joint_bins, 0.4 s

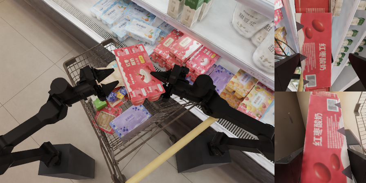R joints 49 63 53 12 -14 95, 221 -79 548, 45 89 2, -7 5 -100, 58. L joints -47 67 54 18 21 -94, 226 67 564, 37 -92 9, 0 10 100, 86. Camera -151 3 1206, 44 -3 -90, -6 -100 0

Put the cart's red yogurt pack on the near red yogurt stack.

128 128 128 128 128 128 51 130 124 125 127 130 128 255
